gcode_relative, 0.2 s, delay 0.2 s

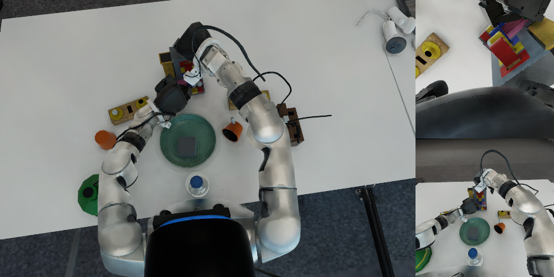R 456 -33 168, 16 -15 -98, 63 77 -2, 84, tips -30 34 121, -30 132 123, -53 48 55. L 445 60 52, 78 7 -63, 10 -100 1, 17, tips 23 69 120, 27 103 117, 58 47 55. Camera 61 -17 725, 29 -3 -96, -10 -100 0

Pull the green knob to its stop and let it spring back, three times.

T1 G91 G1 X0.0 Y0.0 Z0.0 A0.0 B0.0 C0.0 S90.0
T2 G91 G1 X-9.4 Y-1.4 Z0.1 A0.0 B0.0 C0.0 S0.0
